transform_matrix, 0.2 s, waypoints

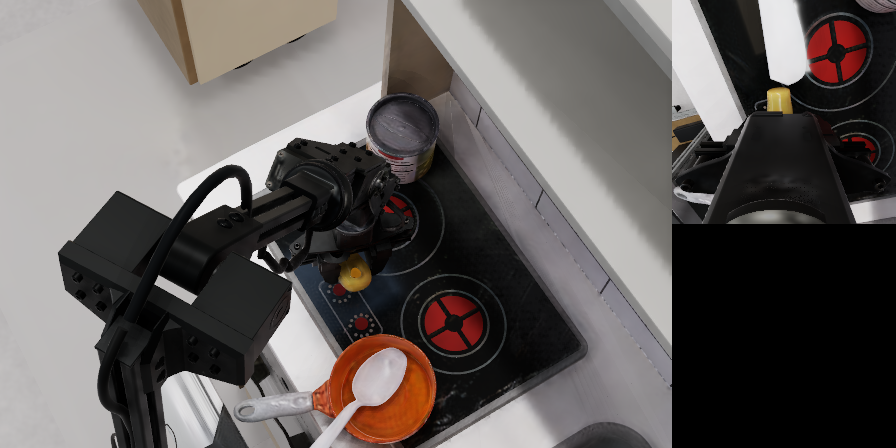R 228 136 41, -1 0 -100, 96 -27 -1, 26. Camera 39 -165 873, 21 37 -91, 87 -50 0
matrix: 0.274 0.962 -0.011 0.228 0.962 -0.274 -0.002 0.136 -0.005 -0.010 -1.000 0.041; gripper: 0.026

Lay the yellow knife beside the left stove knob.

matrix: 0.270 0.963 -0.012 0.227 0.963 -0.270 -0.004 0.137 -0.007 -0.011 -1.000 0.043; gripper: 0.000
